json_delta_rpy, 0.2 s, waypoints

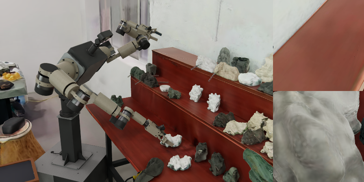R 738 -324 28, 74 26 -62, 39 -92 7, 71. L 450 418 490, 93 2 -37, -12 -93 -34, 76. Camera 1038 -1740 861, -32 88 -34, 94 34 0

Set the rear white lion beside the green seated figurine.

{"right": {"position": {"x": -9.9, "y": -1.9, "z": 30.9}, "rotation": {"roll": -0.1, "pitch": -0.2, "yaw": 0.0}, "grip": 0.40}}
